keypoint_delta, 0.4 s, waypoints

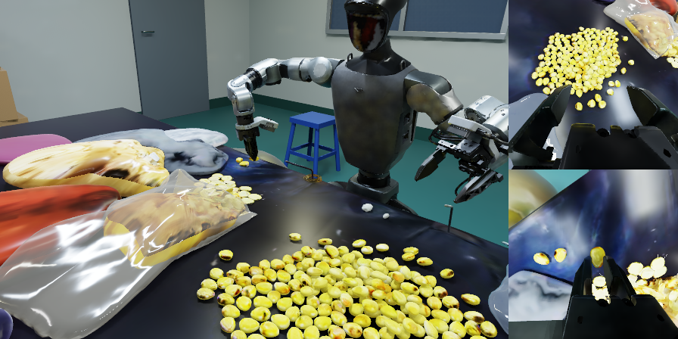R -5 381 1018, 18 98 0, 26 -4 -96, 14. L 326 274 583, -76 59 -27, -37 -5 93, 82. Camera 438, 0 38 92, 100 0 0

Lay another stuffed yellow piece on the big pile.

R567446398443501439464495460 L500500500
